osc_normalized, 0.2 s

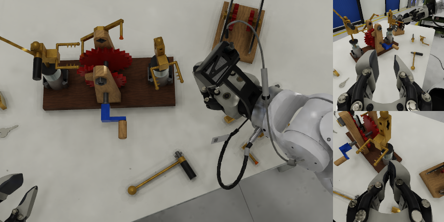R 499 -97 146, 75 52 -41, 58 -82 1, 0. L 388 232 169, 58 -82 4, -82 -58 0, 29. Camera 204 50 925, 30 -9 -95, -29 -96 0

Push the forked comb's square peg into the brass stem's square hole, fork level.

[0.030, 0.023, -0.013, 0.000, 0.000, 0.000, 1.00, 0.000, 0.000, 0.000, 0.000, 0.000, 0.000, 0.53]
